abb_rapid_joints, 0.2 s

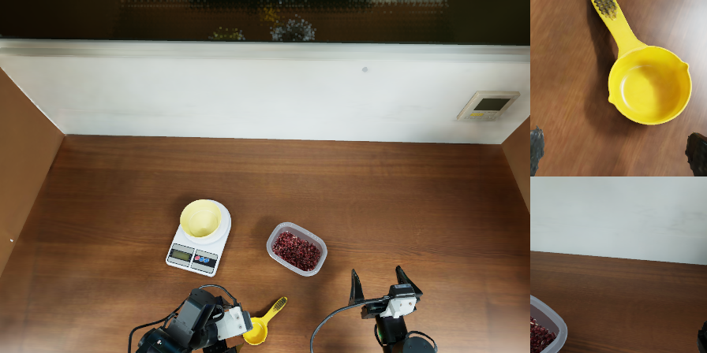R joints 2 2 2 -4 -4 0, 245 -224 203, 99 12 -6, 12 -99 1, 95. L joints -30 44 17 -34 20 35, 132 105 67, 22 -52 -83, -93 -38 0, 91. Camera 67 19 941, 50 2 -87, 4 -100 0
T_ROB_R: MoveAbsJ [2.2,1.6,1.8,-4.3,-4.0,-0.4], vmax, fine, tool0;
T_ROB_R: g_MoveTo 94.9;
T_ROB_L: MoveAbsJ [-29.6,44.3,16.6,-33.5,20.3,34.7], vmax, fine, tool0;
T_ROB_L: g_MoveTo 91.1;

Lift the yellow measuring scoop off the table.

T_ROB_L: MoveAbsJ [-33.4,48.0,19.5,-35.0,22.8,39.5], vmax, fine, tool0;
T_ROB_L: g_MoveTo 90.4;
